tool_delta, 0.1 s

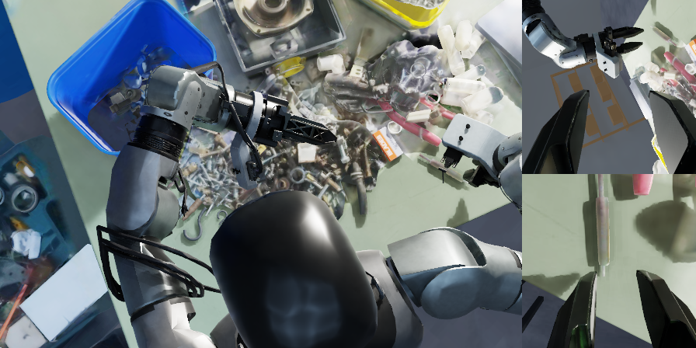R 325 968 207, -14 99 10, 55 -1 83, 28. L 79 822 219, 92 35 -17, -29 91 31, 42. Camera 1016, 0 98 20, 100 0 0

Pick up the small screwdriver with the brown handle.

R501494503502501501499 L500500500500500500501
